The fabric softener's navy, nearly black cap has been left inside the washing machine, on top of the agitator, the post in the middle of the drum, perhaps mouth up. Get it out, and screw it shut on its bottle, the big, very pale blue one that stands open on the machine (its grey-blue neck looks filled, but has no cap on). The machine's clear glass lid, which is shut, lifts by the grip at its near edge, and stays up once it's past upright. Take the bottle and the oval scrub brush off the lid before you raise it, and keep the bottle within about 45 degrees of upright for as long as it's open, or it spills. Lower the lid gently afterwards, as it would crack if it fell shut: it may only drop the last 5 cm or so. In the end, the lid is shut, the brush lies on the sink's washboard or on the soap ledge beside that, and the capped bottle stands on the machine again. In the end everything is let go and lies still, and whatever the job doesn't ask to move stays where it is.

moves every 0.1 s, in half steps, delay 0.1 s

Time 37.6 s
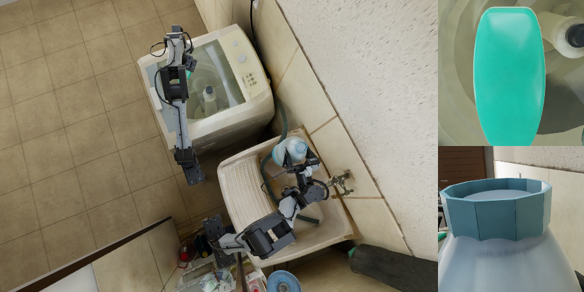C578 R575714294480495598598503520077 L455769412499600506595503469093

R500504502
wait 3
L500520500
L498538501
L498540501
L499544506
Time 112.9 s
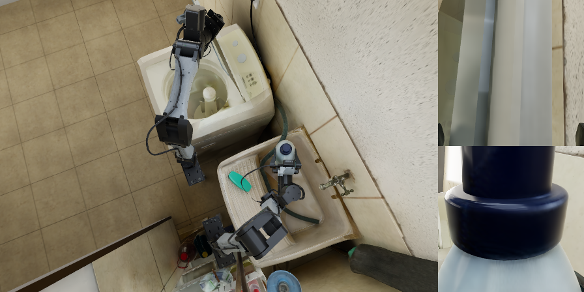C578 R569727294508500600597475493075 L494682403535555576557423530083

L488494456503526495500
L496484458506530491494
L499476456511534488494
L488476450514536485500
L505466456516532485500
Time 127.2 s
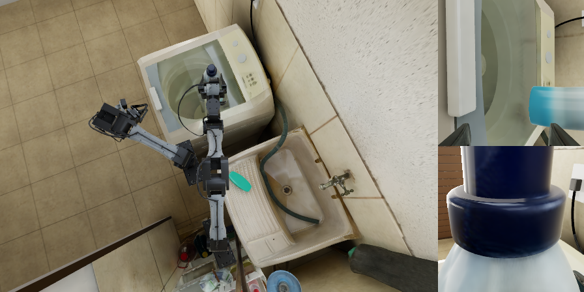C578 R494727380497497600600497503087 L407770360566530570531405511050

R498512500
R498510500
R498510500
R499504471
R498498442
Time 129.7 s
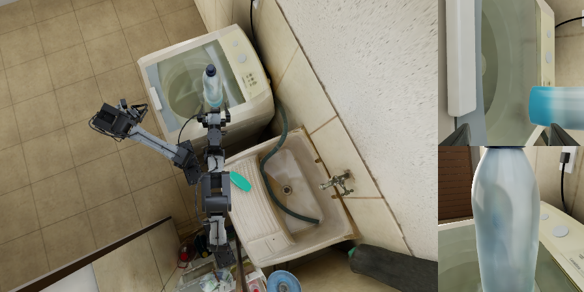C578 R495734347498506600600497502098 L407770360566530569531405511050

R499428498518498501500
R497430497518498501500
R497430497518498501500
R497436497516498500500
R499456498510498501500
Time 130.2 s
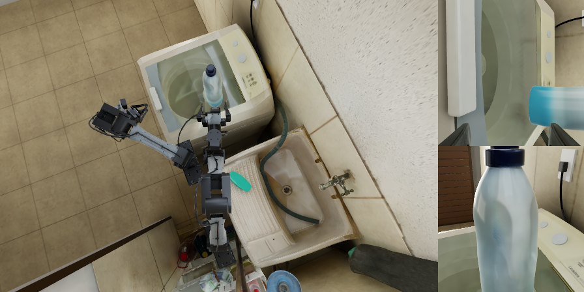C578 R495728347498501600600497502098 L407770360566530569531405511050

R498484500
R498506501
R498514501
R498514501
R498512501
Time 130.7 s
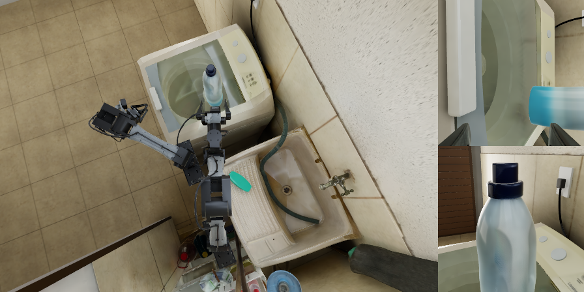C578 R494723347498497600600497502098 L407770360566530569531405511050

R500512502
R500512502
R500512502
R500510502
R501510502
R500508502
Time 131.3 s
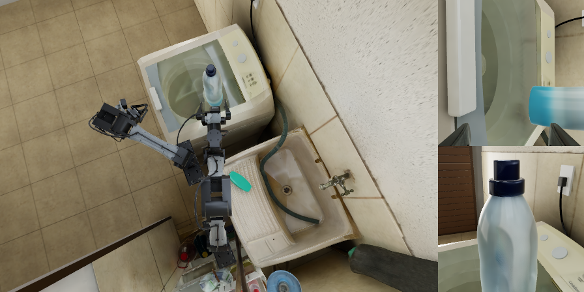C578 R494723347497498600600497503098 L407770360566530569531405511050

R500506502
R500506502
R502506500
R500504500
R500504500
R500504502
R502504500
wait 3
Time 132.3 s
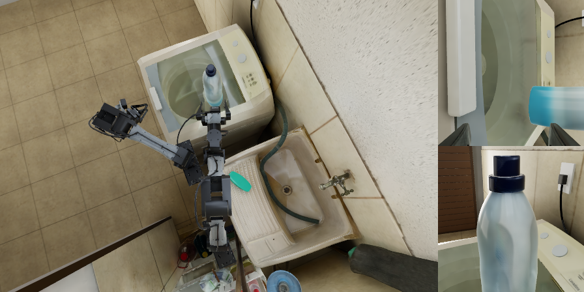C578 R494724347497498600600497503098 L407770360566530569531405511050

hold
hold
hold
hold
hold
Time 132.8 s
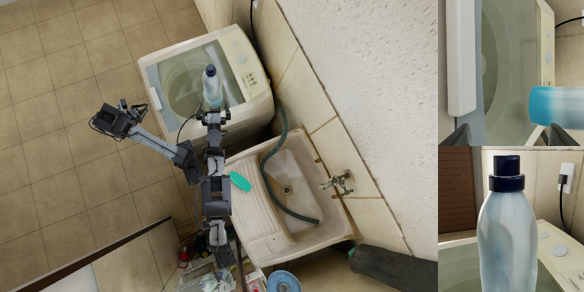C578 R494724347497498600600497503098 L407770360566530569531405511050

hold
hold
hold
hold
hold
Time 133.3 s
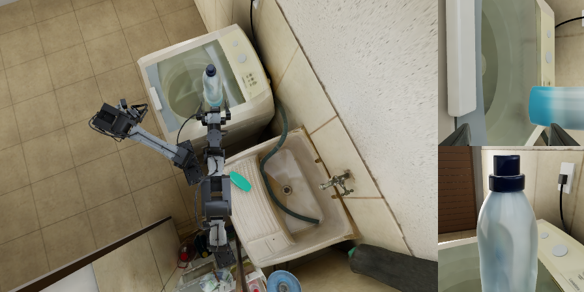C578 R494724347497498600600497503098 L407770360566530569531405511050

done
